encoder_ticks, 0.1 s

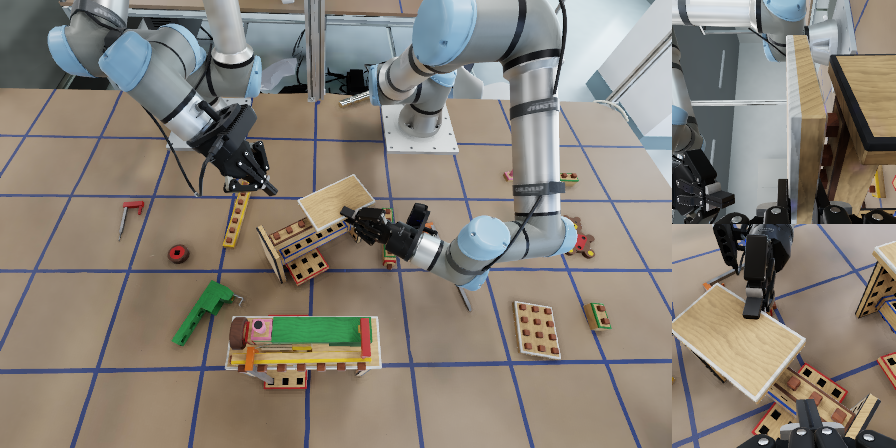R joints 90 -94 115 -125 -54 -65, 486 -82 279, 19 58 -79, 94 -34 -3, 0. L joints -83 -130 -84 -145 36 269, 485 81 186, -48 -88 0, -1 0 -100, 17. Camera 869 24 809, -50 5 -87, 2 100 4
3072,977,3357,627,1434,1309,0,1103,566,1090,401,2460,5114,17

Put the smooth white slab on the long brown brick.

3123,990,3355,577,1393,1388,0,1103,566,1090,401,2460,5114,0
